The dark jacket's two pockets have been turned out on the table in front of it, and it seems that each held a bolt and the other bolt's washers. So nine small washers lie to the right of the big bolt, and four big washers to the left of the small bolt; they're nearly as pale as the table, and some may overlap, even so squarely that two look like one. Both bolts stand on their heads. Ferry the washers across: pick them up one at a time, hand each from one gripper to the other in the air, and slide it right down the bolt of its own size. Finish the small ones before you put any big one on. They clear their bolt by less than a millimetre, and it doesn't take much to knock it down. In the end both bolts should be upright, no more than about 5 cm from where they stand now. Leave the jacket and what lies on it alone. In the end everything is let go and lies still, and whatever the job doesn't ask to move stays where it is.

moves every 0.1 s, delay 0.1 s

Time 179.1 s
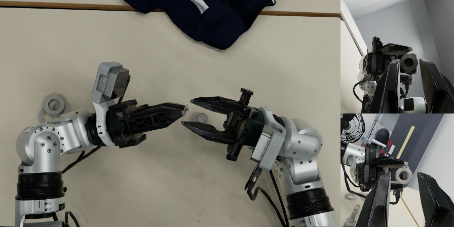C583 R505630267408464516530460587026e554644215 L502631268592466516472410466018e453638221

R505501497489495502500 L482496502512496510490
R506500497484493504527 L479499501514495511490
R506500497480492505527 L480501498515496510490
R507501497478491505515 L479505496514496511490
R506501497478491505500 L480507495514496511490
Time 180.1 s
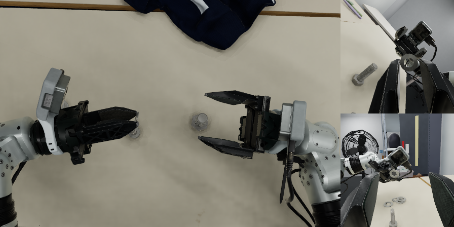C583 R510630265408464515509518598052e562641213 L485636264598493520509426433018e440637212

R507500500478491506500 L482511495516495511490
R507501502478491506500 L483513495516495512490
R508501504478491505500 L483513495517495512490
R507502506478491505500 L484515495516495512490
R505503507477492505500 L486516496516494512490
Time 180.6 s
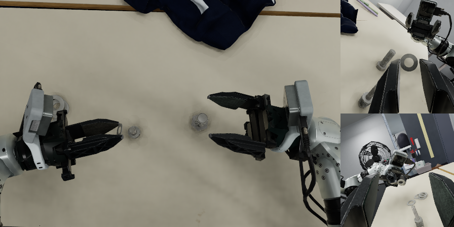C583 R512631266408463514494548588052e564638216 L479643261596506526525444421018e437639205

R504504507477492505500 L487517497516494512490
R503504507477492505500 L488518498517494512490
R502503507478492505500 L491518499516495512490
R502503506480493505500 L493517500514495511490
R502503504484495504500 L495513501511496509490
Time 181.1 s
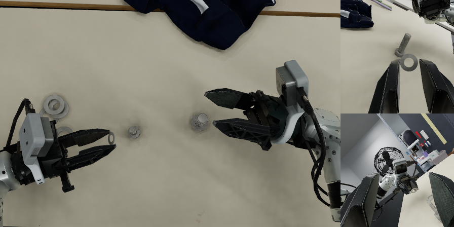C583 R512632269408463514482570569052e563635220 L476650259593515534537465414018e436641198

R501502504486495504500 L496512501510496508490
R500501503487495504500 L498511500509496508490
R500500503487495504500 L499511500508497508490
R501500502489497503500 L499508500507498506490
R501500502486495504500 L499508500509497508490
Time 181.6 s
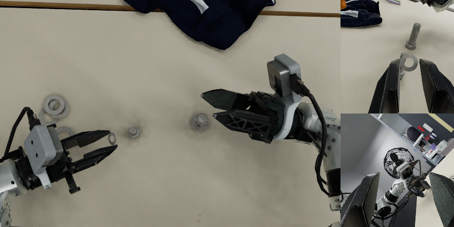C583 R511633270408463514476581554052e561632224 L476654260589520540544480412018e437643195

R500499503482494505500 L499510500511495510490
R500499503482494505500 L499508500512495511490
R501500501483495504500 L498505500511496510490
R502500501490497503500 L498503499506498506490
R502499501495499502500 L498503499503499503490
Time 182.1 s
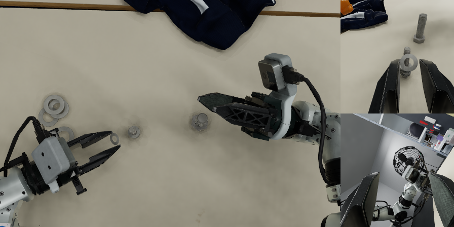C583 R511633270408463514469589532052e559630227 L477656260585525547549497413018e438644192

R501499501 L498502499
L498503499
R501498501 L497503499
R502498501 L497503499
R502499501 L497502499
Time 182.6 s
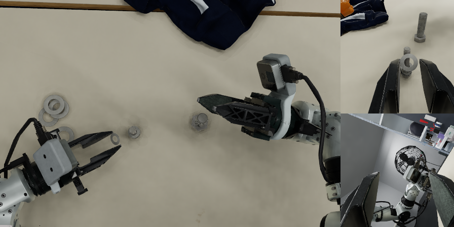C583 R510633270408463514469590531052e559630227 L477657259584526547549498413018e438644191

R502499501 L498501500
hold
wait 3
L503501501
L505501502
L507501503
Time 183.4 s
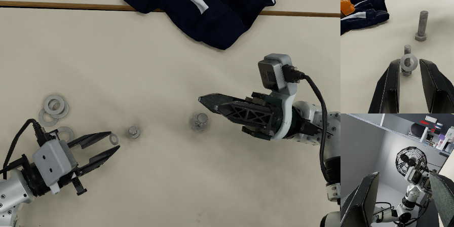C583 R511633270408462515468590531052e559630227 L477657260584526548550499413018e438644191

L508500503
L509500504
L509500503
L509500503
L509500503
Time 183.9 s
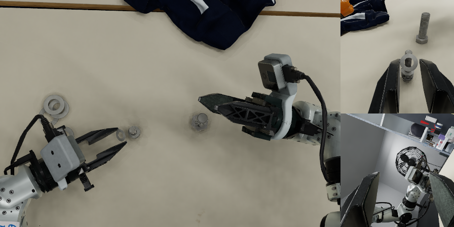C583 R511633270409462515468590531052e559630227 L480657261584526548550498413018e439645193

L508499503
L507500503
L507500503
L507499503
L506500502
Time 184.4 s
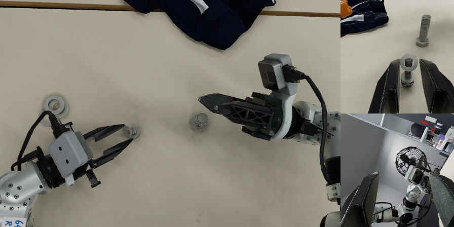C583 R511633270409462515468590531052e559630227 L482657263584526548550499413018e440645194

L506501502
L506500502
L504499501
L502500500
hold
